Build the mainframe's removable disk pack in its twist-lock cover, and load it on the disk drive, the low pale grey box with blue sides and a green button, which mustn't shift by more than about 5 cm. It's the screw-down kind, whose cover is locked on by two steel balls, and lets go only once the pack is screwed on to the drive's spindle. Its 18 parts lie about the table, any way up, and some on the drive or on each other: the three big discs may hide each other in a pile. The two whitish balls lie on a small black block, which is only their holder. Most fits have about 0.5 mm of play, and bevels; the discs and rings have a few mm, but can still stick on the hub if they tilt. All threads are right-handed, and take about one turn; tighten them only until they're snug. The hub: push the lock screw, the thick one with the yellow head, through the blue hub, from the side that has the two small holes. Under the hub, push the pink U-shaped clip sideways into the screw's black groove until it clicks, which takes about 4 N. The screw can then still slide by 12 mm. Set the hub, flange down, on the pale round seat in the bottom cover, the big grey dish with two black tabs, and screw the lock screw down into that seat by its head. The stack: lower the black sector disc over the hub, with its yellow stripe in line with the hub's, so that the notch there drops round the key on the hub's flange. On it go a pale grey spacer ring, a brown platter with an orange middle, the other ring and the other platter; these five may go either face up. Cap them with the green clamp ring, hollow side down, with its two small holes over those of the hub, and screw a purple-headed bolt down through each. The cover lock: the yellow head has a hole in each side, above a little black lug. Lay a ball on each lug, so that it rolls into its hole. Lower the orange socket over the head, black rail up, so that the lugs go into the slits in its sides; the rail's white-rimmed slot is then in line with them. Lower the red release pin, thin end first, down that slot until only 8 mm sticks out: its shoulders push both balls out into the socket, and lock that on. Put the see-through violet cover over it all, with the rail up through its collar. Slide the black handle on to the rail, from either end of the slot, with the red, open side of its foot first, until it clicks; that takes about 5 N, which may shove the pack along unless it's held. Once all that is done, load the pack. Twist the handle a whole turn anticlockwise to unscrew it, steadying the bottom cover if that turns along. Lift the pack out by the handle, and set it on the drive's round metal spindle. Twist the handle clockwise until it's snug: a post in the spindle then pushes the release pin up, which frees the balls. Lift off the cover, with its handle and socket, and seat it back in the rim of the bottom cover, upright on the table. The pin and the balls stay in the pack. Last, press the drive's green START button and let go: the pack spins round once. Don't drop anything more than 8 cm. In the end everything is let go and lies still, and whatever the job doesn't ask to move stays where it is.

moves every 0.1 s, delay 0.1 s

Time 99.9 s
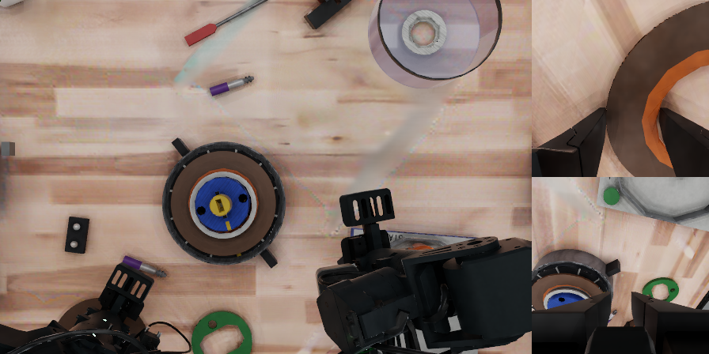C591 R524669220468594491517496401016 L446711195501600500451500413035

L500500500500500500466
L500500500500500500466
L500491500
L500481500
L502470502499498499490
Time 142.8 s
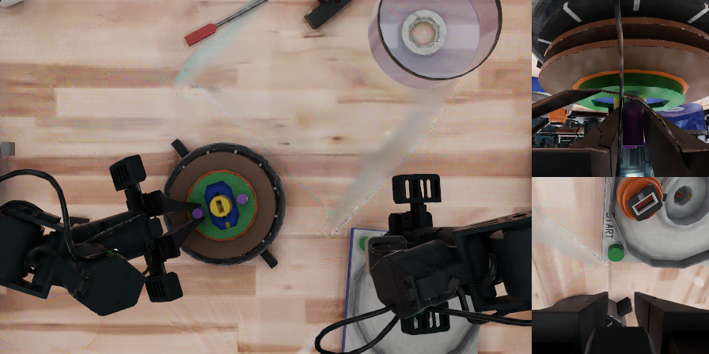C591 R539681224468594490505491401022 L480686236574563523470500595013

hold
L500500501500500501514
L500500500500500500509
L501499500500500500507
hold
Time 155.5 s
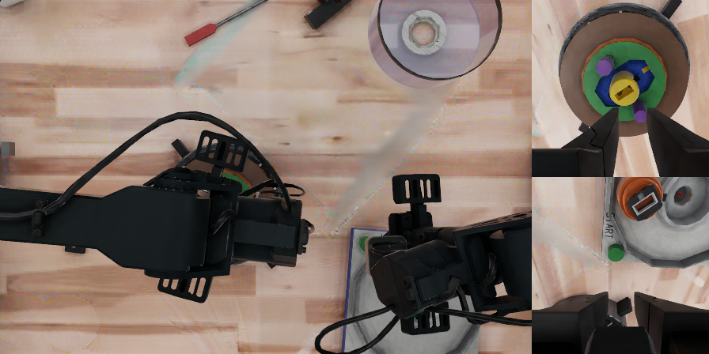C591 R539681224468594490505491401022 L485673237505600500492500400018

L506499502495442500500
L507498502495441500500
L507498501495441500500
L508498501495441500500
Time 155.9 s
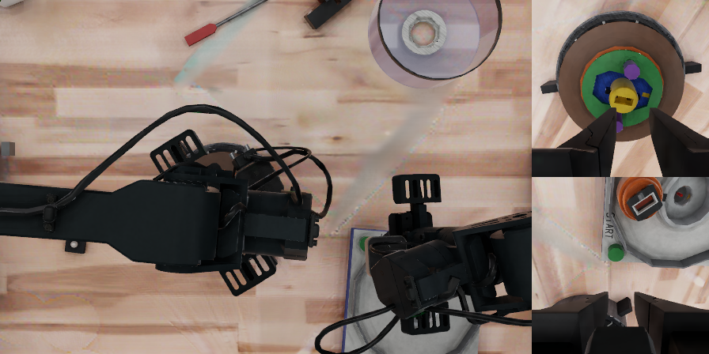C591 R539681224468594490505491401022 L488672237506600499568495427021

L508498502495442500500
L509497502495442500500
L509497502495441500500
L509497501494441499500
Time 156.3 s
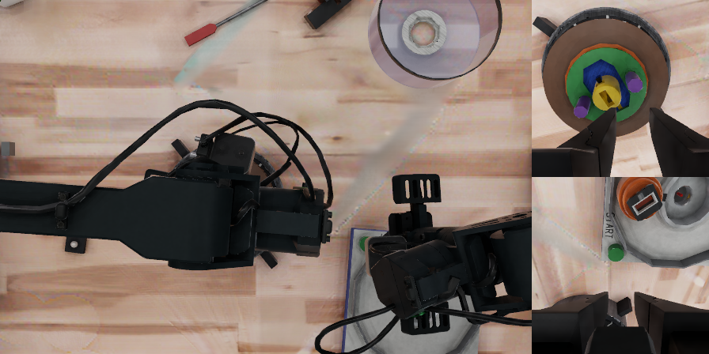C591 R539681224468594490505491401022 L491671238507600499600493500021

L509498501494441500500
L509499502494441500500
L508500502494442501500
L504505502495444502500
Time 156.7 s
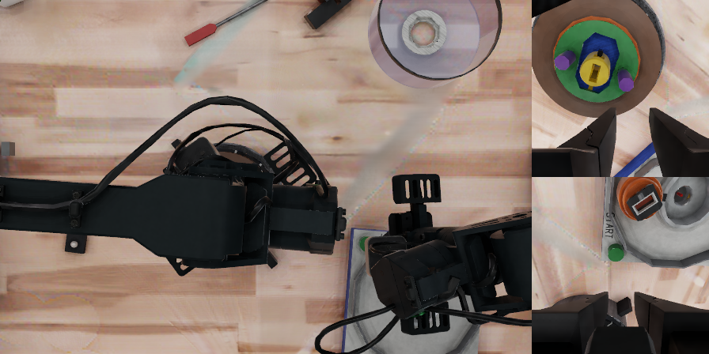C591 R539681224468594490505491401022 L495671239508600499567495574021

L502509502496445503500
L496519503498462505500
L492525501499478506500
L493517501500493504500
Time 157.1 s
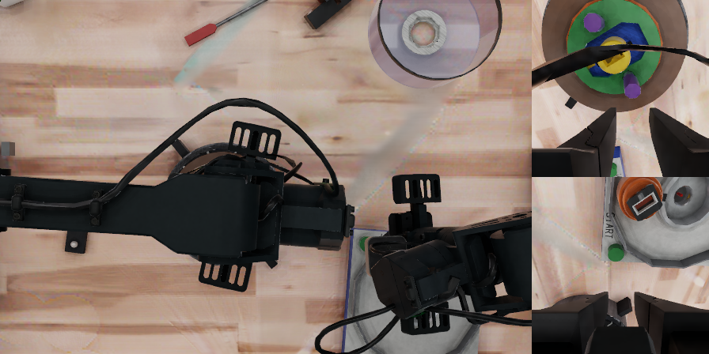C591 R539681224468594490505491401022 L494677239502600500520500598021

L498505501
hold
hold
hold
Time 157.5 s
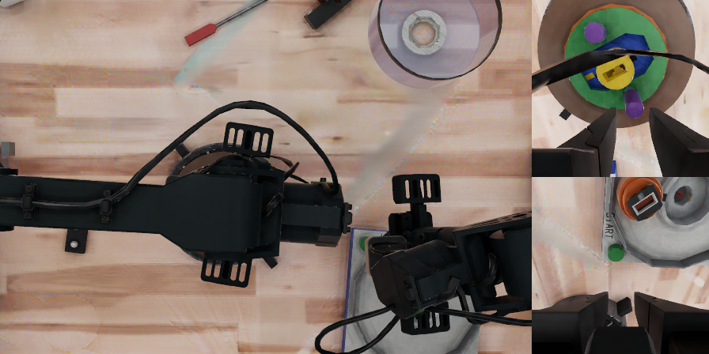C591 R539681224468594490505491401022 L493679239500600500517500599021

hold
L500504501
L500508501
L500509501
L500506502
L500503501
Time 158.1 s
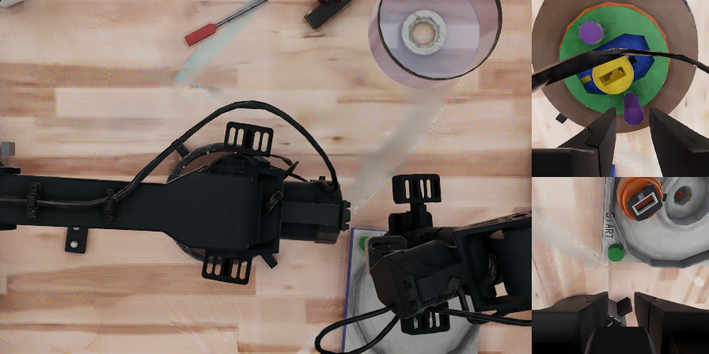C591 R539681224468594490505491401022 L493682240501600500517500599021

hold
L500501500500499500479
L500500500500499500479
L500500500500500500488
